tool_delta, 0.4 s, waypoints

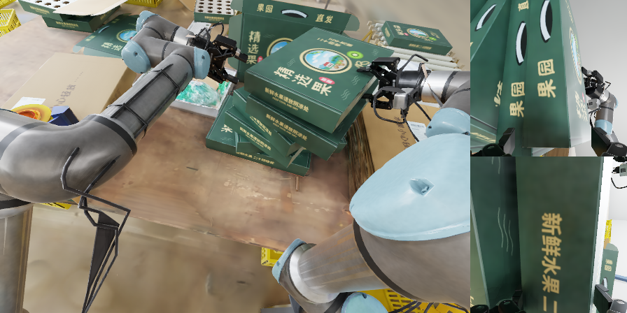R 419 384 579, -49 49 72, -39 -86 32, 79. L 54 392 606, 93 26 -25, 21 -96 -19, 87. Camera 767, 6 81 58, 100 -8 0

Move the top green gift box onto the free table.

R503504501500500499461 L494496550500500500501
